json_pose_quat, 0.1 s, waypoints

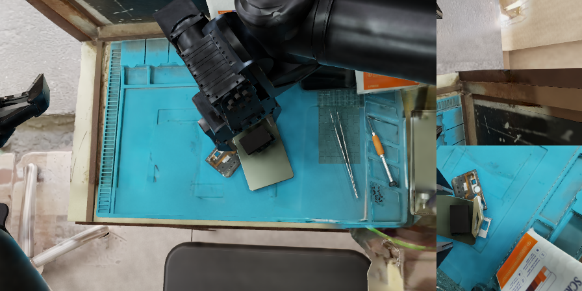R 293 -79 66, -10 -1 -100, 55 -83 -4, 56. L 359 234 150, 81 -9 -57, -11 -99 -1, 107. Camera 145 -197 726, 18 23 -96, 3 -97 -23
{"right": {"position": [0.293, -0.079, 0.066], "rotation": [0.009, -0.956, -0.290, 0.047], "gripper": 0.056}, "left": {"position": [0.359, 0.234, 0.150], "rotation": [0.022, 0.886, -0.051, 0.461], "gripper": 0.107}}

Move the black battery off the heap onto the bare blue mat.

{"right": {"position": [0.291, -0.073, 0.062], "rotation": [0.008, -0.951, -0.300, 0.070], "gripper": 0.055}}
